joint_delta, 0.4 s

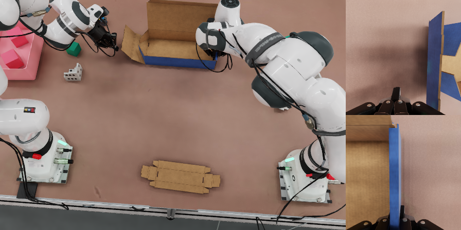R joints 76 44 -42 -109 43 135 8, 498 -161 29, 0 0 -100, 3 -100 0, 10. L joints 5 23 -22 -132 -50 152 30, 497 310 56, 1 -52 -86, 0 -86 52, 0. Camera -302 3 1166, 39 1 -92, 7 -100 2

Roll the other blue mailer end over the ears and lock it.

R503503503499502503503490 L511543498517477505546500
